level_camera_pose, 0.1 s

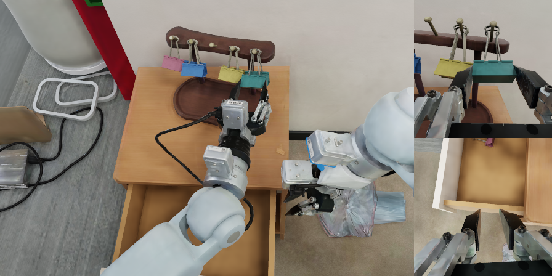R 53 750 275, -47 88 -1, -3 0 100, 25. L 2 683 516, 26 6 96, 96 -11 -25, 50. Camera 1285, -12 86 50, 99 13 0
R513687319453588499497500600025 L500671379526506596596489475050

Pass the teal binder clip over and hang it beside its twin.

R513687319453588499497500600026 L500671379526506597596489475068
